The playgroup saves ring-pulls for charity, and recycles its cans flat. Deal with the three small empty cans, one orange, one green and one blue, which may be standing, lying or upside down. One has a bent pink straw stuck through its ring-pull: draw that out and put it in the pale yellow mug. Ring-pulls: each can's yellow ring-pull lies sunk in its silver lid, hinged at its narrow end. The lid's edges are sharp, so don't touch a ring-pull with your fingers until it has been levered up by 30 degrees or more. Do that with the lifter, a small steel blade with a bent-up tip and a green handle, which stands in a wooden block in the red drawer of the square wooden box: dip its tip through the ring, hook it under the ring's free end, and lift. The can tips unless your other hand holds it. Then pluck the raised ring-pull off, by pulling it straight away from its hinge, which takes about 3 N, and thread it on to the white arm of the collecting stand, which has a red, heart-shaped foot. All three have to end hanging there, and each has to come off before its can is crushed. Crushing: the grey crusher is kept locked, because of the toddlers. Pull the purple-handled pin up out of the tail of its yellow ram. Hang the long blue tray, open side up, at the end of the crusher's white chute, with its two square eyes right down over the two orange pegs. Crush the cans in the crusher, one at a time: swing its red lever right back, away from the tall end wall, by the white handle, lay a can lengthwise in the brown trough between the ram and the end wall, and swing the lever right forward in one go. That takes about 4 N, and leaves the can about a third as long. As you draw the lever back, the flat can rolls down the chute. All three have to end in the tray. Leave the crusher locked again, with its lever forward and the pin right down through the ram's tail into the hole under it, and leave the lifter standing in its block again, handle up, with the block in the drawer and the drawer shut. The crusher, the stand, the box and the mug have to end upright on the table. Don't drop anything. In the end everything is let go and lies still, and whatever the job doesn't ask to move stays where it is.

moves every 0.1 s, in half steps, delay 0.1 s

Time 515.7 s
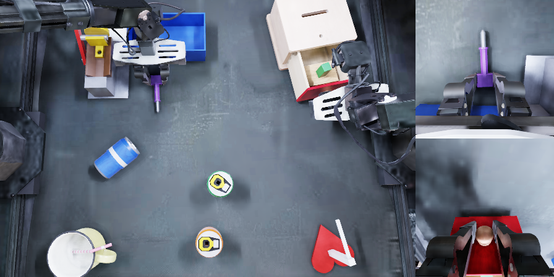C579 R567676310490591541402499479022 L469686320501598479400500495023

R498500498500500500519 L500500500500500500524
R498500498500500500519 L500500500500500500524
R498500498500500500515 L500500500500500500519
hold
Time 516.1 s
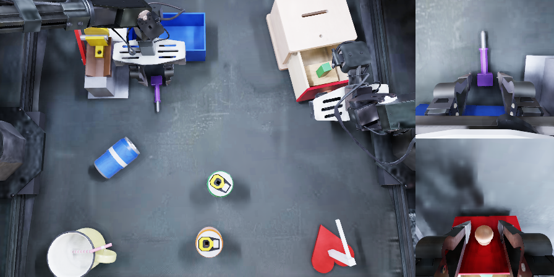C579 R566676310490591541402499479038 L469686320501598479400500495044

hold
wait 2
R500488496 L500486504
R501474490 L500470506
R501450484 L501450510502506498500
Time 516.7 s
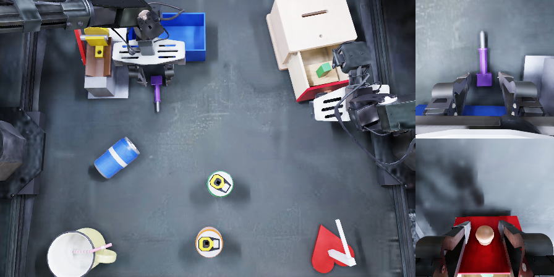C579 R567674309491591541402499480039 L468686320499597477400498496045

R499432482 L507432518504510496500
R499420490494496500500 L507428520506518492500
R498416496492496498500 L503436518506524492500
R498420504490498498500 L501442518506524492500
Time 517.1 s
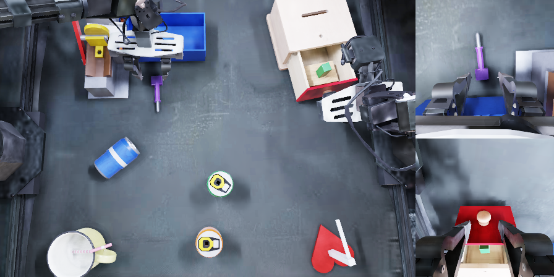C579 R567664307491591539403500477039 L467678322498597478400498504045

R497414514486496497500 L495434522508530492500
R495404524480494495500 L491422530508538490500
R492428540476492495500 L484414535508540490500
R488458547472492495500 L480410539508538492500
